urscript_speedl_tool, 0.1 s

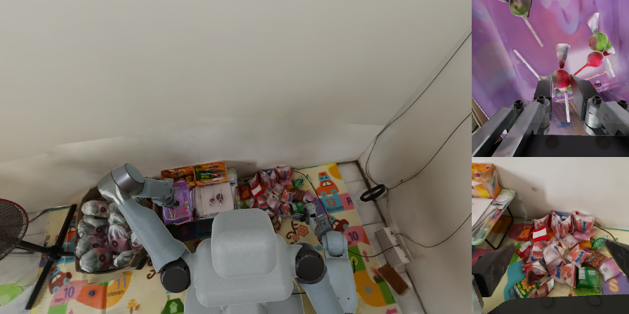R 298 1249 413, -32 57 76, 92 0 39, 101. L -361 1385 430, 0 100 0, 99 0 -12, 21. Camera 1635, -1 88 48, 100 1 0

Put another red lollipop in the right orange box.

speedl(in_tool([0.000, 0.000, 0.000, 0.00, 0.00, 0.00]), a=5) # right
rq_move(0) # right
speedl(in_tool([0.008, 0.002, -0.014, 0.00, 0.01, 0.03]), a=5) # left
rq_move(255) # left
